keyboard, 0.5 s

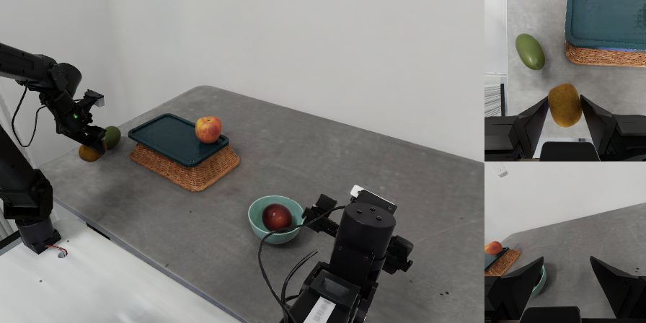R 197 432 436, 35 31 89, 86 28 -43, 85. L -400 502 780, 16 94 28, 83 2 -55, 55. Camera 585, 0 58 82, 100 1 0

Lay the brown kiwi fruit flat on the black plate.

R> a1 L> a1 r1 w1 x7
